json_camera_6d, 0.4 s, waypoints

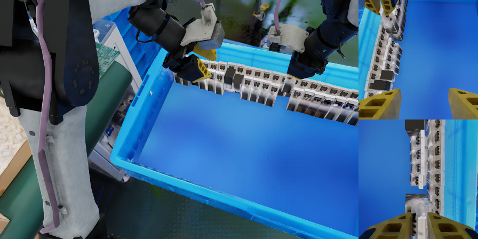R 269 -122 657, -16 29 94, 36 -87 33, 14. L 63 -118 603, 76 47 45, -28 86 -42, 46. Camera 745, -14 -45 -88
{"right": {"position": [0.269, -0.122, 0.657], "rotation": [-0.919, -0.392, -0.035, 0.360, -0.874, 0.327], "gripper": 0.014}, "left": {"position": [0.063, -0.118, 0.603], "rotation": [0.586, -0.188, -0.788, -0.281, 0.865, -0.416], "gripper": 0.046}}

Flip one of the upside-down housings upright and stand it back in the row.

{"right": {"position": [0.275, -0.104, 0.692], "rotation": [-0.919, -0.393, -0.035, 0.361, -0.874, 0.326], "gripper": 0.000}, "left": {"position": [0.063, -0.117, 0.604], "rotation": [0.589, -0.193, -0.785, -0.275, 0.865, -0.419], "gripper": 0.046}}
